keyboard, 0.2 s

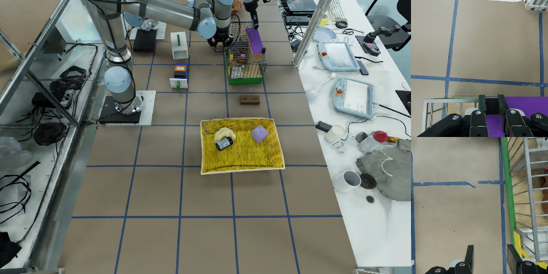R 78 771 1003, 0 99 15, 100 0 -2, 41. L 318 788 1260, 42 91 2, 6 -1 -100, 17. Camera 979, 0 87 50, 100 0 0

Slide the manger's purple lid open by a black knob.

R> a46 f19 s23 x1 L> a8 r6 e1 z23
